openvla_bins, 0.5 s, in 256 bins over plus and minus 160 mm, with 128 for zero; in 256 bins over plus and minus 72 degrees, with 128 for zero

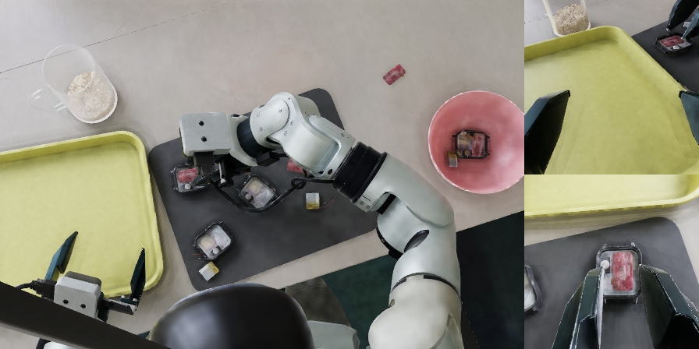R -86 -5 936, -70 36 61, -17 -92 35, 24. L -194 93 904, 21 -85 48, 97 24 0, 82. Camera 946, 0 -19 -98

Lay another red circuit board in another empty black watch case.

197 92 122 129 148 158 134 128 128 128 128 128 128 255
